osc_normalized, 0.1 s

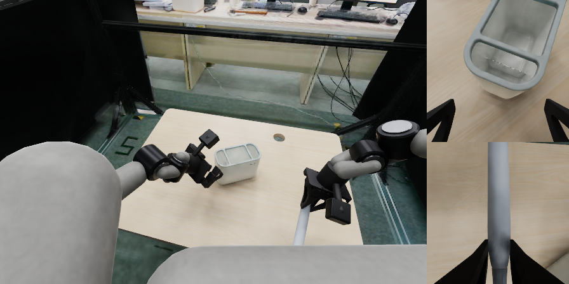R 326 -181 126, -18 29 -94, 27 93 24, 21. L 477 74 102, 43 -56 -71, -78 -63 1, 88. Base. Camera 64 62 642, 69 0 -72, 0 -100 -1

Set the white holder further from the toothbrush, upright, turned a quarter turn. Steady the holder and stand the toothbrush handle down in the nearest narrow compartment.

[0.000, 0.000, 0.000, 0.000, 0.000, 0.000, 0.67, 0.011, -0.019, 0.032, -0.003, 0.004, -0.112, -1.00, 0.000, 0.000, 0.000]
